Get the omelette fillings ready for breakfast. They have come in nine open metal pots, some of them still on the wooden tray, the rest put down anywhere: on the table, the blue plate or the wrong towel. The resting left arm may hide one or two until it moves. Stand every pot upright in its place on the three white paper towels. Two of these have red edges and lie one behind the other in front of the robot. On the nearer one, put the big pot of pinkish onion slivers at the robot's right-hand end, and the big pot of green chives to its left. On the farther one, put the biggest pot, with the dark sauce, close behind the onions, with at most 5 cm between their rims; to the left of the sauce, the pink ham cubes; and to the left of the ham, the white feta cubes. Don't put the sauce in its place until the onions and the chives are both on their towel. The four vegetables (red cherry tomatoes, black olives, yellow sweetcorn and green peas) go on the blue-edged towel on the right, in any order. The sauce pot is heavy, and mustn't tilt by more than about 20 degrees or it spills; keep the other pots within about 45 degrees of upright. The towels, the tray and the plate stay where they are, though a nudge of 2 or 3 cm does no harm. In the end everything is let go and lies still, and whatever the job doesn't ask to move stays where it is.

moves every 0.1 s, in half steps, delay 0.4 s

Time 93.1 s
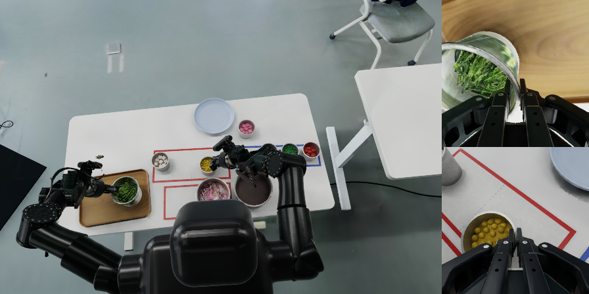C567 R485815372453582534430489429007e546712327 L382810334519596519598482491013e373704280

R501486508 L498488506
R500496504 L498496502
R500496504 L498496502
R500496504
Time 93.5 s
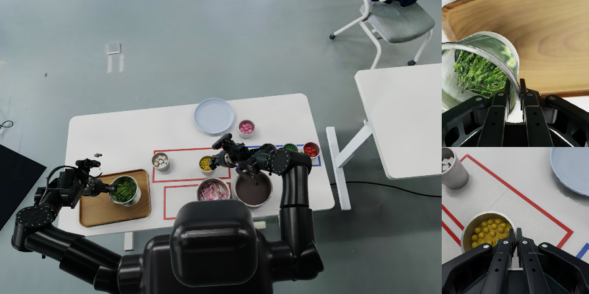C567 R485808372453582534430489430007e548709327 L382803334519596519598482491013e373701278

R500496504
R500496504
hold
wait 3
R514494505 L518496499
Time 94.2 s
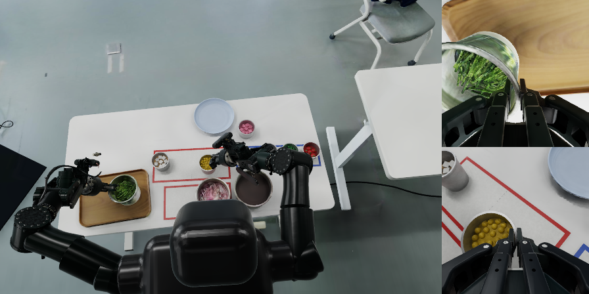C567 R485808372453581534430489430007e549708327 L381803334519596519598482491013e372701277

R527490510 L536490496
R545488515 L557484494
R551488517 L563482492
R557488520 L567484492
R559488520 L567486494
R561490522 L569488495
R561492522 L573492493
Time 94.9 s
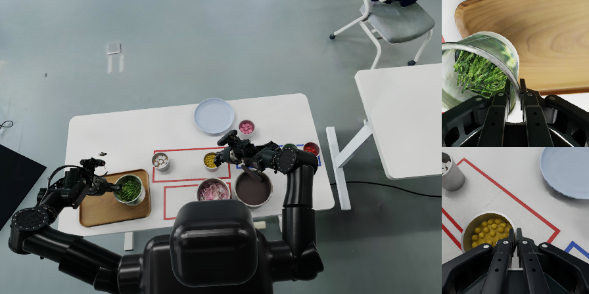C567 R492805375453581534430489429007e553706326 L391800333519596519598483492013e372699277

R561498520 L573496493
R561502520 L573500493
R561508518 L573504491
R561512518 L573508491
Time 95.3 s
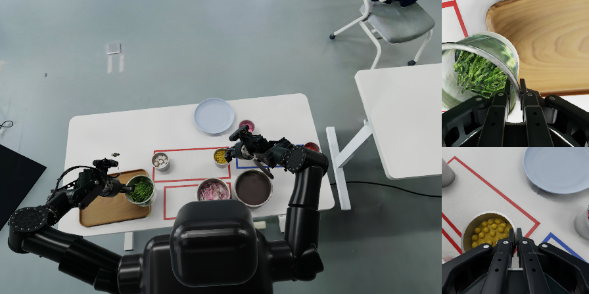C567 R503803379453581534430489429007e559704325 L404798331519596519598483492013e373697278

R561516516 L573514491
R559518518e528530494 L571516489
R555522516e524536494 L569520487
R549524513 L561522486
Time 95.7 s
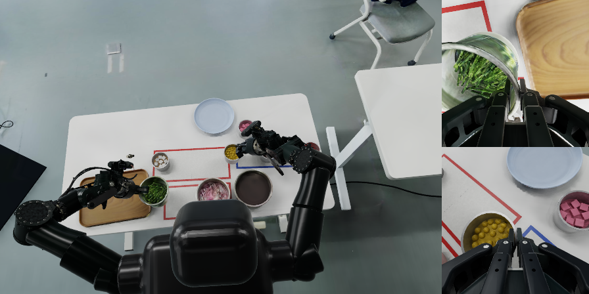C567 R513803383453581534430489429007e564705324 L416798330519596520598483492013e376697282

R534522506 L545518489
R518522501 L531522490e528502532
R510524499 L522526493e528502530
R506526498 L518524495
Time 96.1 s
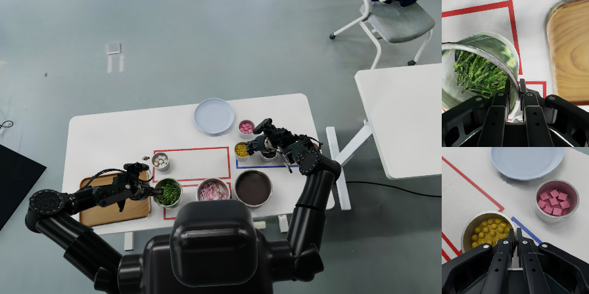C567 R525807387453581535430489429007e568710323 L431801329519596520598483492013e381700291

R504520498 L514516497
R500516496 L508518495
R498514496 L504518496
R498516496e506522496 L502520494e515500515
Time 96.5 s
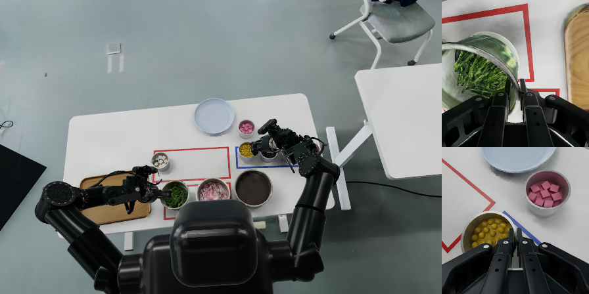C567 R529810388453581535430490430007e569714323 L436805329519596520598482491013e385701296

R498514496e506522494 L502516494e517496513
R502514498 L502512500
R504514498 L502514500
R498510496498500502530 L500512496498500500533
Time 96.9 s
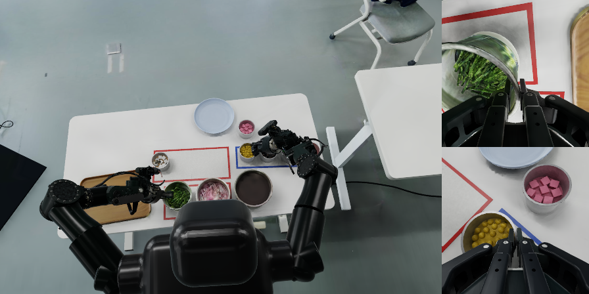C567 R528813388453581534430490429007e568717323 L437809328519596519598482492013e387703298

R496506494498498502530 L500506494498500500533
R498504496498500500523 L500504496500500500527
R498506496498500500506 L500504496500500500508
R498506496 L500504494
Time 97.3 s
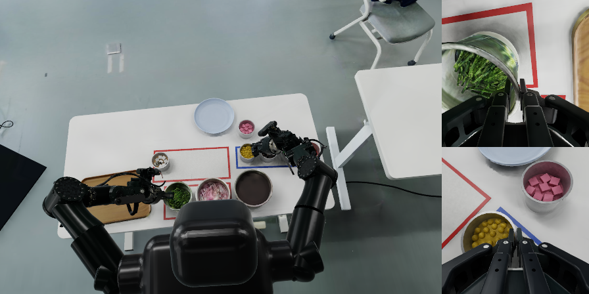C567 R529814388453581535430489430010e569719322 L437810328519596520598482491016e389703299

R500506494 L500502494
R500504496 L500502496
hold
hold
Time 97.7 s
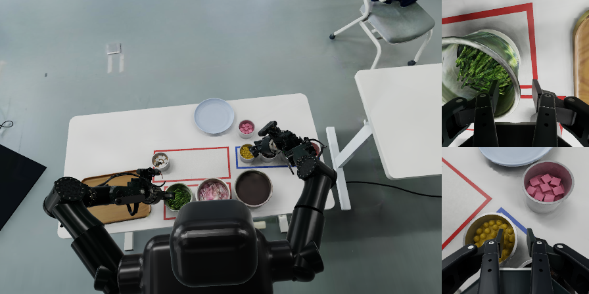C567 R529815388452581534430489429036e569720322 L437811328519596520598482491045e389703299

hold
hold
hold
R502482502 L496482500
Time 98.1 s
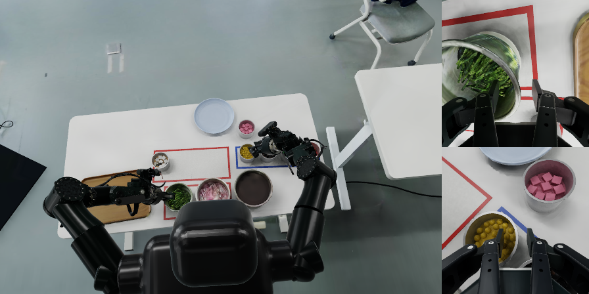C567 R529815388452581534430488430036e569720322 L437811328519596519598482491045e389703299

R502462502 L494462502
R507448518504510500500 L490440505
R510446529506520500500 L489430507
R508460533506528502500 L493430510502500500540
R508476537508534503500 L497436510502500500540e499448478
R508488535508536503500 L499448508502500500531e505454484
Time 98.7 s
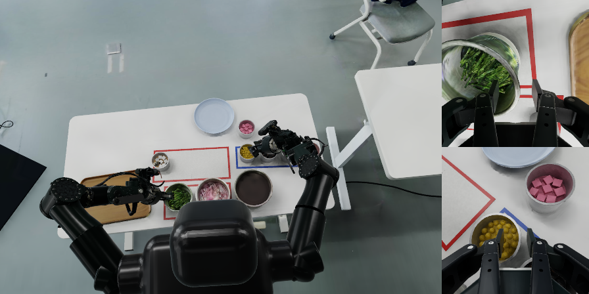C567 R529810389453581535428488431036e570716322 L436805327519596518598482491045e387699297

R504490534508536503500 L499460508504500500512
R504494536508536503500 L500472506
R502498534506534502500 L500478502
R502504532506534502500 L500486502e508480497
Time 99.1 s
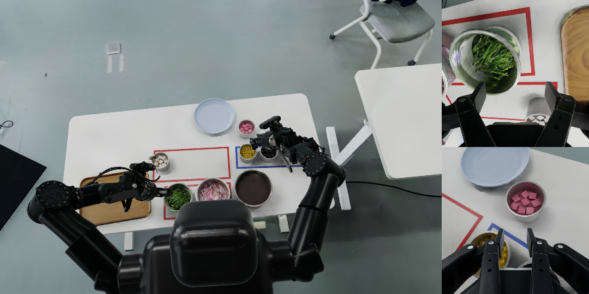C567 R531805396462579549414490450036e572712322 L435793327519597518598482492084e386691293

R502504534508536503500 L500494504e512482501
R500506528506532502500 L502496504
R498506524504526502500 L502496504
R501506522504522502500 L502498502
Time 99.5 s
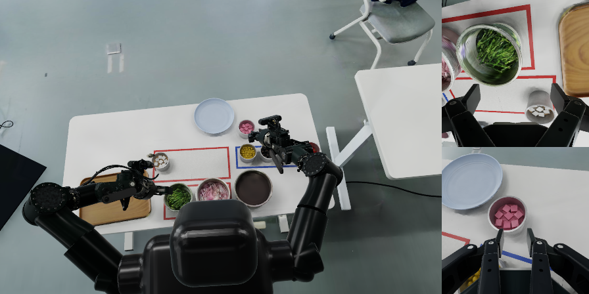C567 R533804403476575561404491474036e570714323 L435790328519596519598482492087e386687291

R499504512504512500500e492520499
R499504508502510500500
R501504510502512502500 Le512488503
R501504516504514500500 Le512486503
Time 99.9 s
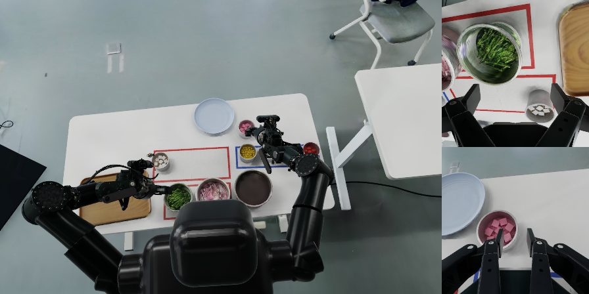C567 R534805409488573568401489494036e566718324 L435789328519596519598483492087e387685291

R501504514504516500500
R499504514504516502500
R499502508502508500500
hold
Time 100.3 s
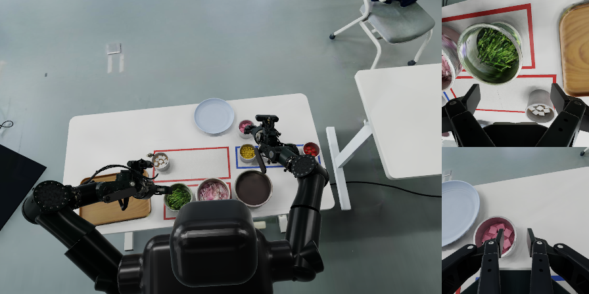C567 R534805411493572569401489501036e564721324 L435789328519596519598482492087e388684292

hold
hold
hold
hold
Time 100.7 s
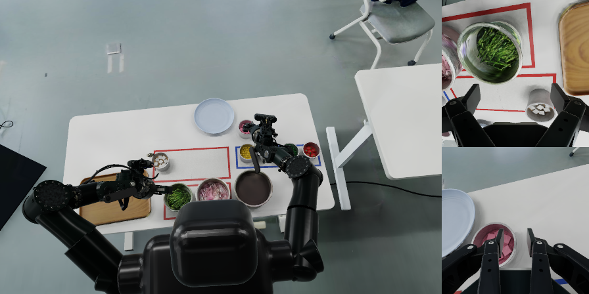C567 R534806413498570571401489508036e560723324 L435789328519596519598483492087e389684292

hold
R498518502
R496536502
R492544495
R492540495
R494528498
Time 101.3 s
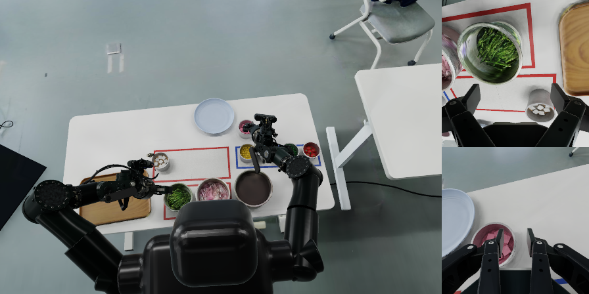C567 R534806413498570571401489508036e560724324 L435789328519596519598483492087e389683292

R494522496
R496512498500500502464
R498506498500500502464
R498502498500500500478
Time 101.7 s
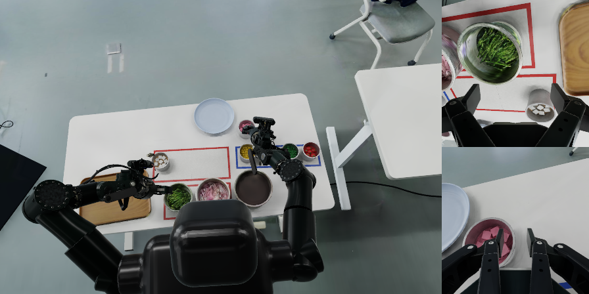C567 R534814413499570571401489509036e556730323 L435789328519596519598483492087e389683292

R498500498500500500494
R498500500498500500494
R500502500498500500494
R500488500
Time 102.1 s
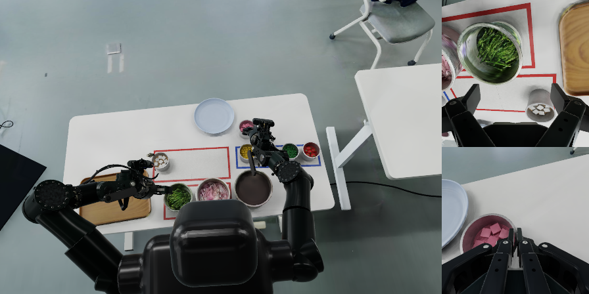C567 R533815413498570571401489509007e555732323 L435789328519596519598483492087e389683292

R498476498
R502460504
R503450508
R503464508
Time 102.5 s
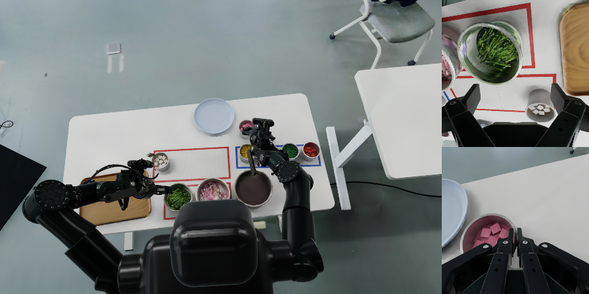C567 R533815412498571571401489508007e556730323 L435789328519596519598483492087e389683292

R504482506
R504496502
R502496504
R502496504
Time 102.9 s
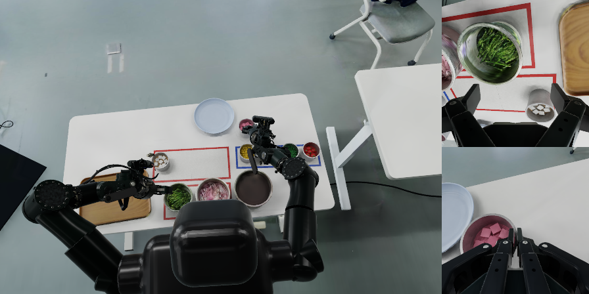C567 R533809412498571570401489508007e558726324 L435789328519596519598483492087e389683292

R502496504
hold
hold
hold
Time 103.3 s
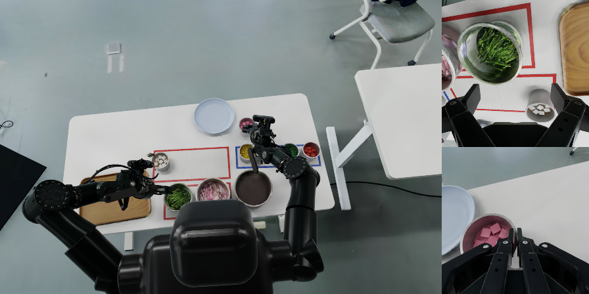C567 R533808413498571571401489508007e559725324 L435789328519596519598483492087e389683292

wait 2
R482490495500498500494
R464482492500496500494
R447474488502494502494
R441472486502494502494
R431478479500490500494
R429484479500490500494
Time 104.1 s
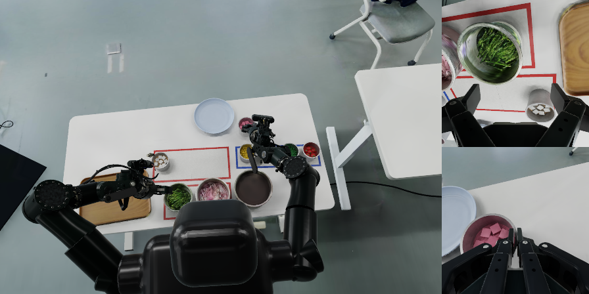C567 R530806412498571571401489508007e558724324 L435789328519596519598483492087e389683292

R429490477500488500494
R429492475500486500494
R431492475502486500494
R432492473502484500494
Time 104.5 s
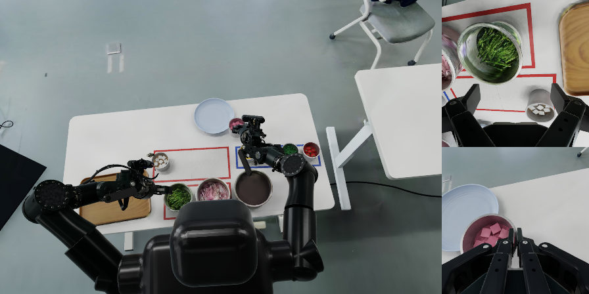C567 R519802409495571571401489503007e556721325 L435789328519596519598483492087e389683292

R432494469500482500494
R434496470500482500494
R434498468500480500494
R434498466500478500494
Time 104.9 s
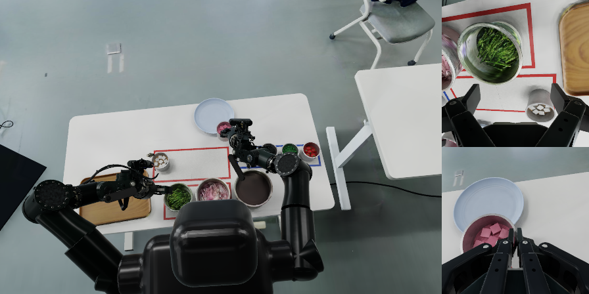C567 R504801403487570570401489493007e551719326 L435789328519596519598483492087e389683292

R434500464500476500494
R436504464500476500494
R437508460500476500494
R437510458500474500494
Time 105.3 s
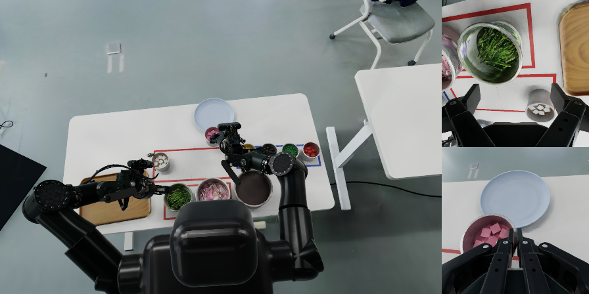C567 R491800397478570567403489480007e547718326 L435789328519596519598483492087e389683292

R439512456500472500494
R441512458500472500494
R443514456500472500494
R443516454500470500494
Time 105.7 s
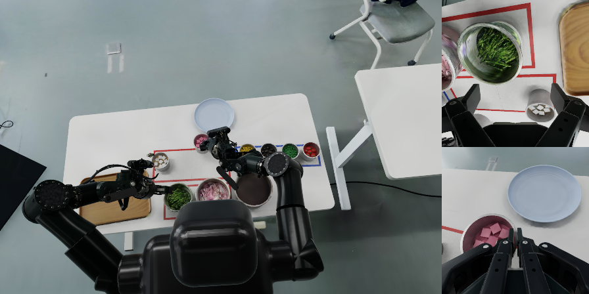C567 R480801390468570563407489466007e544718326 L435789328519596519598483492087e389683292

R447520452500470500494
R453520457500472500494e492524495
R468516470500482500494e500524496
R479520479498488500494
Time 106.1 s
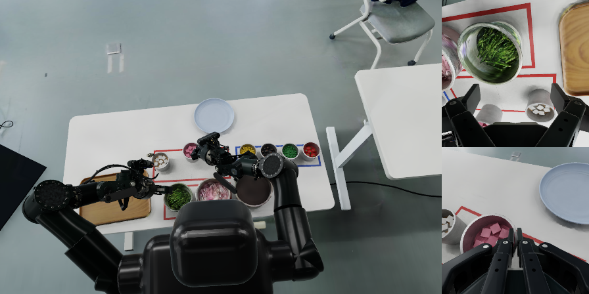C567 R467803382456570556416489447007e541719326 L435789328519596519598483492087e389683292

R483524479498488500494
R483526481498490500494
R489520485500494500494
R493518489e502526494
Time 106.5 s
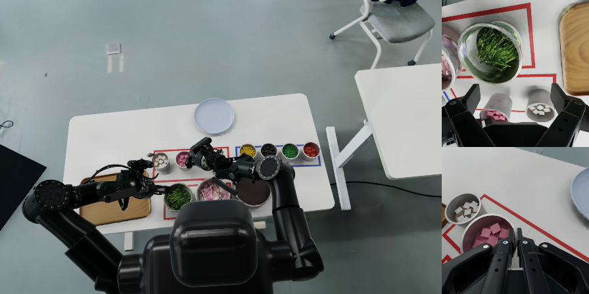C567 R459806375447570548426489433007e538723325 L435789328519596519598483492087e389683292

R496518494e506528494
R500522496
R500518496498498500494
R498516494
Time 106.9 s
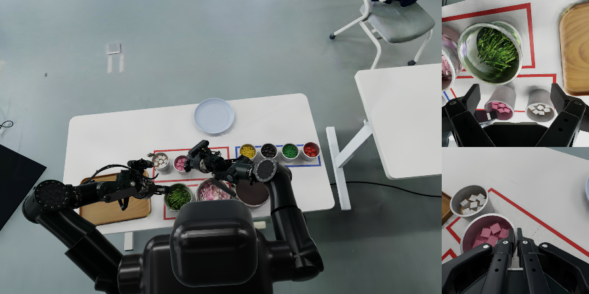C567 R456809372445570545429489430007e537726324 L435789328519596519598483492087e389683292

R500518496
R500512496500500500530
R498506496500500500530
R500504496500498500522
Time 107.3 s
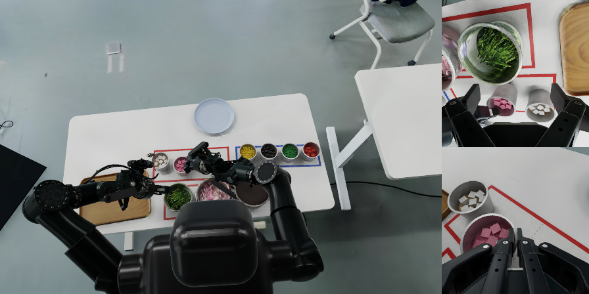C567 R456813372444570545430489430007e537730323 L435789328519596519598483492087e389683292

R500504496500498500505e506510498
R502504498
R504506498
hold
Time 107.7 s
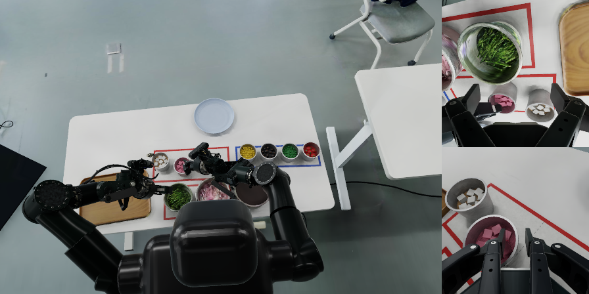C567 R456814372444570545430489430033e537731323 L435789328519596519598483492087e389683292

hold
hold
hold
hold
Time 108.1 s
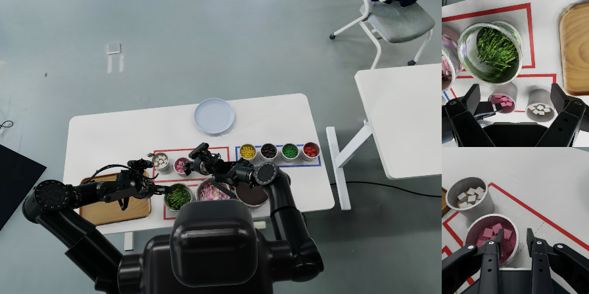C567 R456814372444570544430489429035e537732322 L435789328519596519598483492087e389683292

hold
R502482500
R504462502
R516446503498502500500
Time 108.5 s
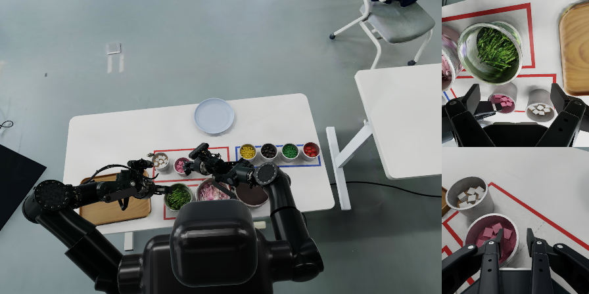C567 R456814372444570544430489429035e538732322 L435789328519596519598483492087e389683292

R528444502496502500500
R546454497492504497511
R559464492490506497511
R565472488490504497506e566474502
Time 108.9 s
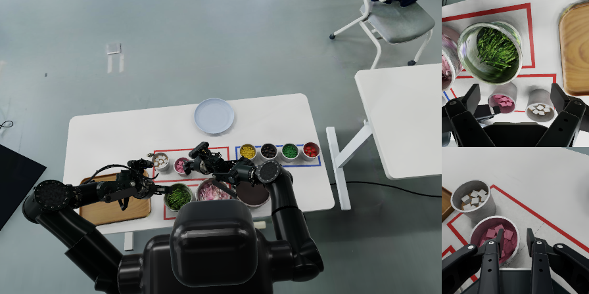C567 R457809371444571543430488430035e541727324 L435789328519596519598483492087e389683292

R565474488490504495500e566476498
R567476486490506497500
R565476484490506497500
R567478486488506497500
